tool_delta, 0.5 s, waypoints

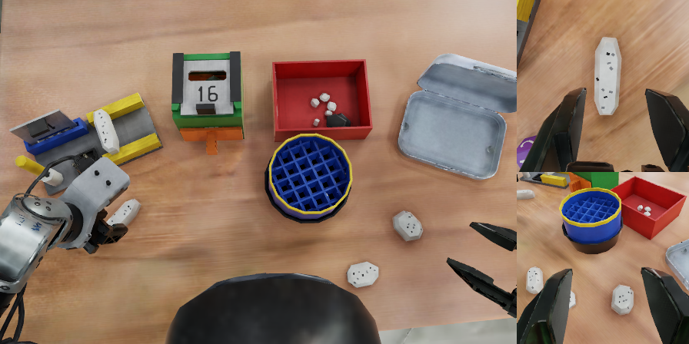R 251 532 45, -72 40 56, 64 9 76, 49. L -215 640 92, 21 96 17, 76 -5 -64, 45. Camera 689, 0 97 25, 100 0 0

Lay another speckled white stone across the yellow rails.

R500500500500500500501 L495494540502499499500
